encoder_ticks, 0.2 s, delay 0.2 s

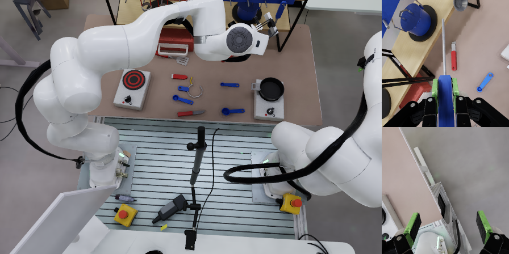R joints -23 -42 -19 -143 -9 116 -14, 296 -678 249, 24 -9 -97, -36 -93 0, 87. L joints -6 6 -59 -104 48 127 -28, 396 -160 301, 65 -17 -74, -68 -56 -47, 22. Camera -303 9 1130, 36 1 -93, 4 -100 1
1789,1574,1835,421,1945,3368,1894,87,1983,2122,1372,864,2593,3492,1728,22

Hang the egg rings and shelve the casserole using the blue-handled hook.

1789,1574,1835,421,1945,3368,1894,87,1991,2159,1358,923,2575,3446,2095,0
